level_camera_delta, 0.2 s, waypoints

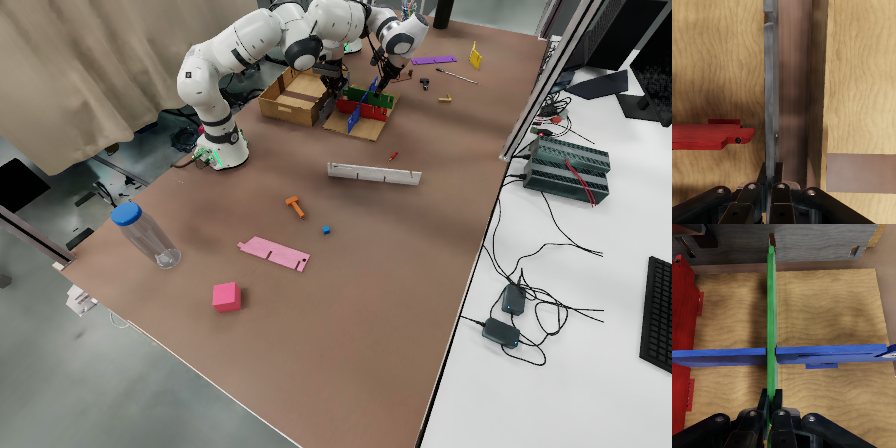R 171 785 1299, -37 92 16, 40 0 92, 7. L -25 787 1303, 0 100 0, -92 0 39, 7. Camera 858, -2 81 59, 100 2 0

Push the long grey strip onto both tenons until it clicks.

R500500500500500500493 L501500499500501500493
